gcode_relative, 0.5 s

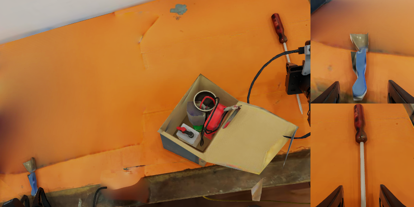R 413 -343 52, 80 -10 -59, -12 -99 0, 39. L 213 471 29, 90 21 -38, 23 -97 2, 52. Camera 151 -35 713, 35 13 -93, -17 -96 -20

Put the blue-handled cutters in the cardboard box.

T2 G91 G1 X6.8 Y1.9 Z-10.7 A0.0 B0.0 C0.0 S51.5
